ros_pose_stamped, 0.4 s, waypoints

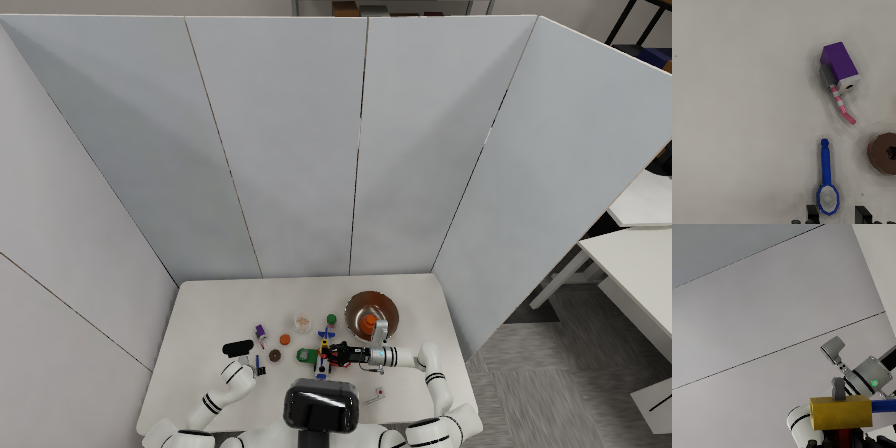R 276 -30 296, 4 99 13, -30 14 -95, 17. L 304 228 57, 33 5 -94, 14 -99 0, 35. Camera -84 -34 1295, 66 -4 -75, -4 -100 1
right_pose: {position: {x: 0.2757, y: -0.0299, z: 0.2960}, orientation: {x: -0.650, y: 0.114, z: 0.100, w: 0.745}}
right_gripper: {position: 0.0169}
left_pose: {position: {x: 0.3042, y: 0.2281, z: 0.0575}, orientation: {x: -0.983, y: -0.071, z: -0.168, w: 0.012}}
left_gripper: {position: 0.0352}

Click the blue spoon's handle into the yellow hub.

right_pose: {position: {x: 0.2756, y: -0.0299, z: 0.2960}, orientation: {x: -0.650, y: 0.114, z: 0.100, w: 0.745}}
right_gripper: {position: 0.0000}
left_pose: {position: {x: 0.3191, y: 0.2287, z: 0.0146}, orientation: {x: -0.983, y: -0.071, z: -0.169, w: 0.011}}
left_gripper: {position: 0.0358}
